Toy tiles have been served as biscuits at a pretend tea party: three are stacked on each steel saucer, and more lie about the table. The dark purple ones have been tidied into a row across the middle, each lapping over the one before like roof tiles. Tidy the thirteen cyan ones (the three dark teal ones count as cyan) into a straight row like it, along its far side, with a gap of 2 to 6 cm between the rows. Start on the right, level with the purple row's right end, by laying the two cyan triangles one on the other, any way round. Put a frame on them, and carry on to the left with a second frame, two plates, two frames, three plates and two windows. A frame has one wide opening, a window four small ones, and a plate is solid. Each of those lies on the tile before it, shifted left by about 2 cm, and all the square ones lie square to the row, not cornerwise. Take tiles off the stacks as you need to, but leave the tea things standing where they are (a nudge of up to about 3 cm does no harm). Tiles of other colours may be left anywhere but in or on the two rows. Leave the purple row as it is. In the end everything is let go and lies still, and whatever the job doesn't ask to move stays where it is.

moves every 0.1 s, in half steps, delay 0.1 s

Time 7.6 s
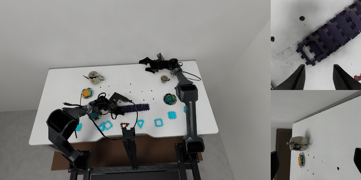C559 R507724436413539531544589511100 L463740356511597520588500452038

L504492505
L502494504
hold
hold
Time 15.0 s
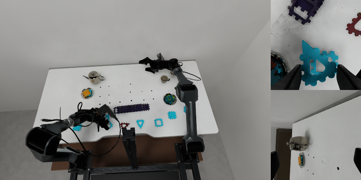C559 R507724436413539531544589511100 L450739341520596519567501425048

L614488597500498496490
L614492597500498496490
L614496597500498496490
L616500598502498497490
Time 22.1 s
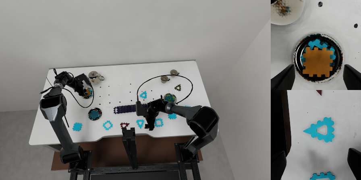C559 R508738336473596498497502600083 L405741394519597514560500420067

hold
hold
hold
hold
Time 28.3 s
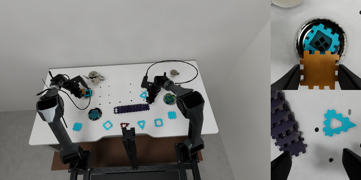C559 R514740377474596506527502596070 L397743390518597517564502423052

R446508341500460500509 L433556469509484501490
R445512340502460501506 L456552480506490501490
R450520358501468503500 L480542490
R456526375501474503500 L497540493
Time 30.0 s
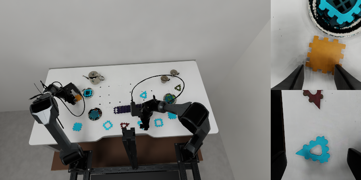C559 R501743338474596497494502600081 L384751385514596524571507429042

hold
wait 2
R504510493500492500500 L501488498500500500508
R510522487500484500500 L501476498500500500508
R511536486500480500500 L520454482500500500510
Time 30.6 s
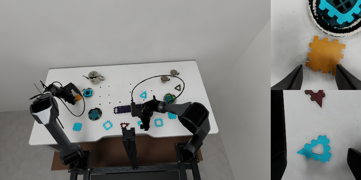C559 R501743336474596495492502600081 L384750385514596524570507429047

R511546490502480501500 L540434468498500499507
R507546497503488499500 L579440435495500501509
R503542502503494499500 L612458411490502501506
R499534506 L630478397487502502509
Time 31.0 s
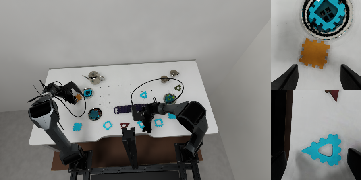C559 R503749334474596493482503598081 L391741379513596524571508430059

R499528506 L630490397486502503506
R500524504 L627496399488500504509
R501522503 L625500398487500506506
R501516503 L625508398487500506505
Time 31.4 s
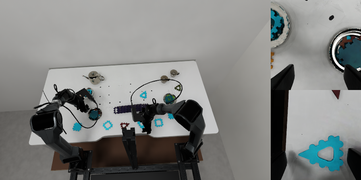C559 R503753334474596493482502598081 L414738362512598516569503427070

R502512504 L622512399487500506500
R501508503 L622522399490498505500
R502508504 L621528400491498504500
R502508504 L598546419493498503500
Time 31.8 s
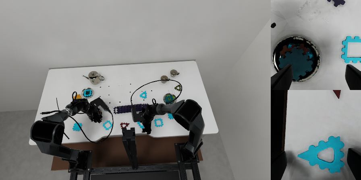C559 R503754334474596493482502598081 L436740345509599508567500426073

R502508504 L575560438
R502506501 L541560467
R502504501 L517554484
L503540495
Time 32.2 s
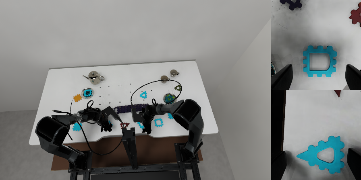C559 R503754334474596493482502598081 L448748336508599506568499426073

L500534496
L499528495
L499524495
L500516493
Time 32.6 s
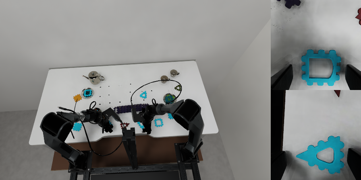C559 R503754334474596493482502598081 L448752336508599507568500427073

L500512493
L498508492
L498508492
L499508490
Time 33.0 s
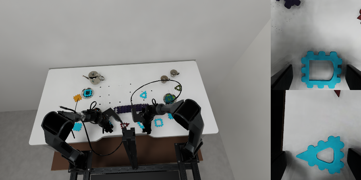C559 R503754334474596493482502598081 L448753336508599508568500427073

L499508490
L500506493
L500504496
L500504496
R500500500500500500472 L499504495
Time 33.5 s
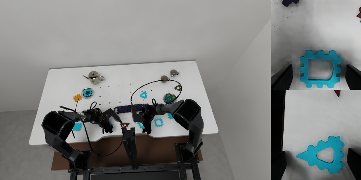C559 R503754334474596493482502598081 L448754336508599507568500427073

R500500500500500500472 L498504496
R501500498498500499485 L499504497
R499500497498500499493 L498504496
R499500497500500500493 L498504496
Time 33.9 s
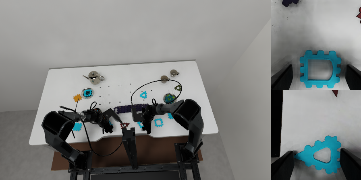C559 R503755335474596494482501598061 L448754336508599507568500427073

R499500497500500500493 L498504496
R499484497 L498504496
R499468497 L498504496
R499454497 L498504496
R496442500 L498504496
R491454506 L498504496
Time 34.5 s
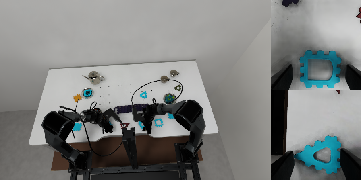C559 R504752334476597493483503599061 L448754336508599507568500427073

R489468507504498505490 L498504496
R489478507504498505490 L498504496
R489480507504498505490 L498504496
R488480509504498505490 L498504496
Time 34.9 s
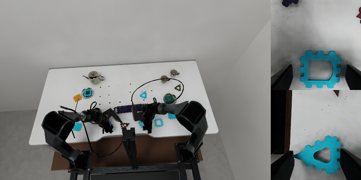C559 R504749334476597492483504598061 L448754336508599507568500427073

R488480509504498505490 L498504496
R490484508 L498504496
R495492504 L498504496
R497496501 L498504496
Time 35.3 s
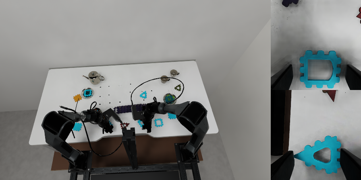C559 R503747335474596493482502598061 L448754336508599507568500427073

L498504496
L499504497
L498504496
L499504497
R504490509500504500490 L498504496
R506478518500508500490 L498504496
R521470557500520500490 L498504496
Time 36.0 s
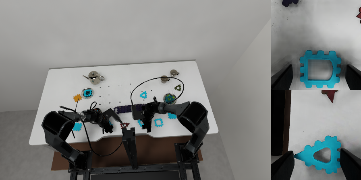C559 R503746335474596494483502598061 L448754336508599507568500427073

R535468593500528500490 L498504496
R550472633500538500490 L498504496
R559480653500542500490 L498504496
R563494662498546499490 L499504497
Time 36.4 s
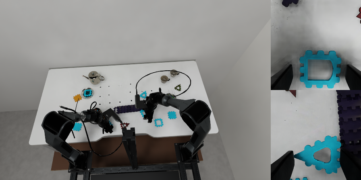C559 R508740352472596500499500600061 L448754336508599507568500427073

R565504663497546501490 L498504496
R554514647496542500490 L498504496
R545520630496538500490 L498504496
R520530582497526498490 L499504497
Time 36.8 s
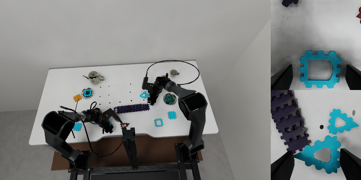C559 R516739380472596507524499597061 L448754336508599507568500427073

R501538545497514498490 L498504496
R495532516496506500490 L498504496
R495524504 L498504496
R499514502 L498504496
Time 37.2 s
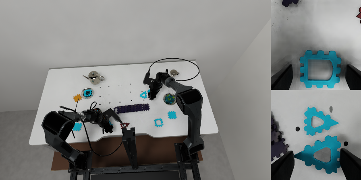C559 R518743388474596508532501595061 L448754336508599507568500427073

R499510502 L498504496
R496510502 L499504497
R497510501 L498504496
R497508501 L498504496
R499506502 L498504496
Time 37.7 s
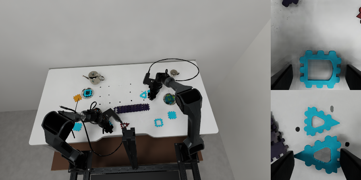C559 R518743388474596507532502595061 L448754336508599507568500427073

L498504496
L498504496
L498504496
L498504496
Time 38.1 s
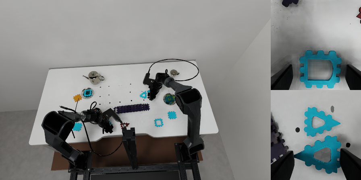C559 R518744388474596507532502595061 L448754336508599507568500427073

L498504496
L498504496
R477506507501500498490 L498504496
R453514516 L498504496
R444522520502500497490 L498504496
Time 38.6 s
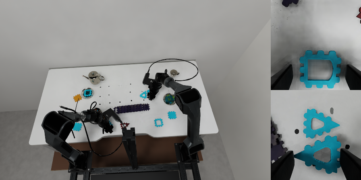C559 R516745389473596507532502595061 L448754336508599507568500427073

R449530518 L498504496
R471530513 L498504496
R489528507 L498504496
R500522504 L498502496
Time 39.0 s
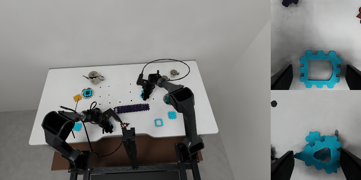C559 R508750391474596507531501595061 L448754336508599507568500427073

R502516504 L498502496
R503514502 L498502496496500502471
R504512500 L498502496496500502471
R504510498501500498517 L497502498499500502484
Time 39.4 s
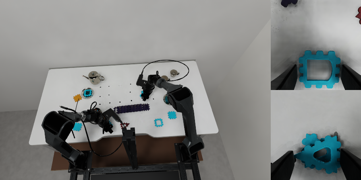C559 R508752392475596508532500595061 L448754335508599507568500426056

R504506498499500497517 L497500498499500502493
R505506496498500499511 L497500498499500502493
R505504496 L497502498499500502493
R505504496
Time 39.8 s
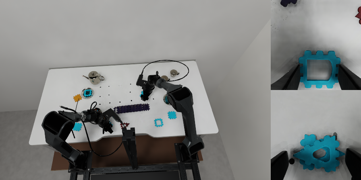C559 R507753392475596509532500595076 L448754335508599507568500427052

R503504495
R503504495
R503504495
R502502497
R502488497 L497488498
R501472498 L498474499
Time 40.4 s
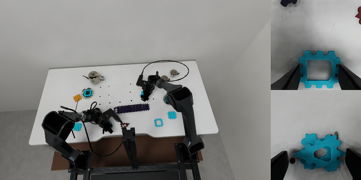C559 R508753392475596509532500595076 L448754335508599507568500427052

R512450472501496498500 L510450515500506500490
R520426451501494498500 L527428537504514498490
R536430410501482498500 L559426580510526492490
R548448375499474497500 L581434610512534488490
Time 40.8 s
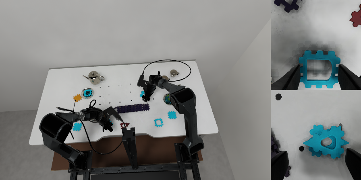C559 R510747386476597508530500595076 L450748338508600505565499424052

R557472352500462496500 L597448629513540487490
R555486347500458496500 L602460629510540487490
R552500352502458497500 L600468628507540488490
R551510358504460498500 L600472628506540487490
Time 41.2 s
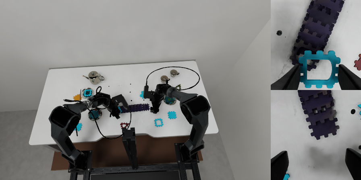C559 R521743360479598499510503599076 L466742359516598508547500412052

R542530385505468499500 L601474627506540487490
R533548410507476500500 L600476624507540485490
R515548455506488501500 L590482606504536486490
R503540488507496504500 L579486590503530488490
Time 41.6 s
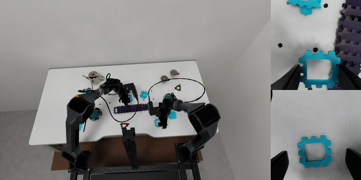C559 R529749339481598495492504600076 L483741380524597507526501403052

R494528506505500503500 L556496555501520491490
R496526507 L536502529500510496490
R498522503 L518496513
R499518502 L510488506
